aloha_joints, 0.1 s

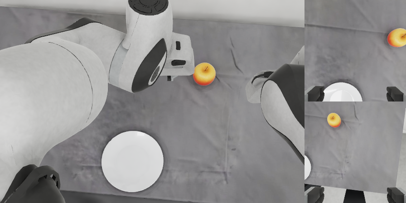R joints 1 -38 0 -158 0 119 45, 331 -248 319, 0 0 -100, 2 -100 0, 78. L joints -10 2 -16 -137 0 141 20, 448 35 211, 1 -2 -100, -1 -100 2, 78. Camera 60 38 951, 40 0 -92, -1 -100 0
[-0.169, 0.043, -0.279, -2.398, 0.005, 2.453, 0.344, 1.00, 0.015, -0.665, -0.005, -2.755, -0.006, 2.084, 0.778, 1.00]

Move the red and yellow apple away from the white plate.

[-0.208, 0.201, -0.283, -2.263, 0.087, 2.467, 0.233, 1.00, 0.015, -0.665, -0.005, -2.755, -0.006, 2.084, 0.778, 1.00]
